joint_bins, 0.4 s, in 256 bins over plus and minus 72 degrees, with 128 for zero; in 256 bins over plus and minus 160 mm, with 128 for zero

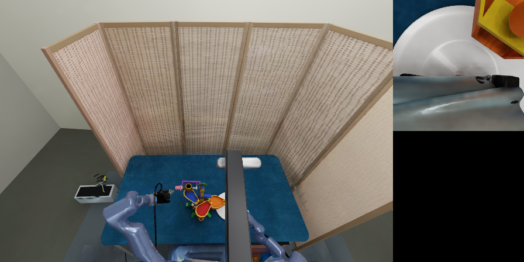R joints 9 -110 54 -82 145 -10 62, 433 -148 15, -14 21 -97, 81 58 0, 13, tips -32 87 128, -30 125 129, -28 83 92, -42 84 79, -72 97 93. L joints -87 -42 37 -101 117 34 -185, 406 249 277, 48 -86 15, 44 9 -90, 29, tips 17 82 123, 15 133 126, 15 85 84, 29 85 71, 58 99 87. Camera -56 73 1302, 70 4 -72, 5 -100 0

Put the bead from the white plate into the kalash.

133 140 122 114 140 116 130 0 128 128 128 128 128 128 128 128 128 128 128 128 128 128 128 128 128 128 128 128 128 128 94 128 128 128 128 128 128 128 128 128 128 128 128 128 128 128
